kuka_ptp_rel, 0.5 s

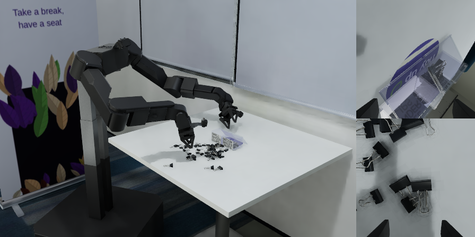R joints -63 36 82 -92 -82 -31 61, 489 -132 86, 20 23 -95, 40 -91 -14, 40. L joints 45 -29 -29 49 113 35 -58, 598 264 58, 40 -72 -56, 62 -24 75, 60. Camera 987 -1670 802, -32 88 -34, 94 34 0

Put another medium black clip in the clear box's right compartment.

R: PTP_REL {A1 0.09, A2 6.07, A3 2.13, A4 -6.09, A5 1.52, A6 -2.33, A7 2.51}
R: GRIP(41.0)
L: GRIP(60.5)
